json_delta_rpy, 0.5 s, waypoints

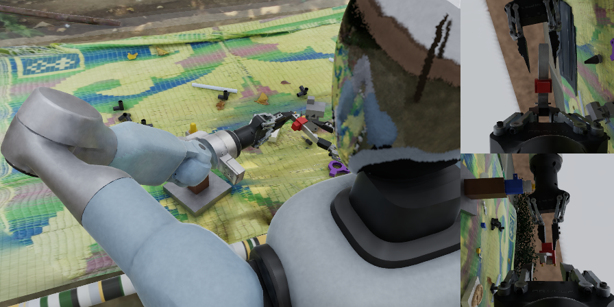R 478 -189 227, 83 56 5, -1 -8 100, 41. L 533 -142 241, 33 -94 -3, 20 10 -98, 16. Camera -243 272 883, 71 -24 -66, -32 -95 0

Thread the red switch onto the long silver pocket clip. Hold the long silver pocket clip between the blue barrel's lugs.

{"right": {"position": {"x": -0.1, "y": 0.2, "z": 0.0}, "rotation": {"roll": 0.0, "pitch": 0.1, "yaw": 0.0}}, "left": {"position": {"x": -29.2, "y": 39.1, "z": -4.3}, "rotation": {"roll": 1.2, "pitch": -19.4, "yaw": 4.9}, "grip": 0.00}}
